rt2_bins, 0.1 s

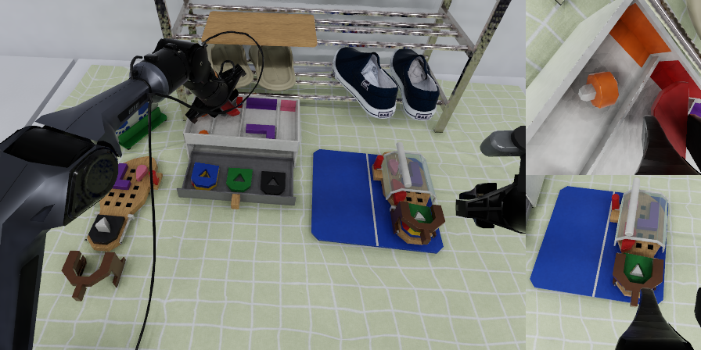R 270 -278 204, 65 6 -76, 9 -100 0, 31. L 569 115 104, 53 -21 -82, 52 -69 50, 23. Camera -20 18 579, 64 1 -77, 5 -100 2

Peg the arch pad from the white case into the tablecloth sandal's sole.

0 128 128 128 128 128 128 174 128 128 130 128 128 127 255
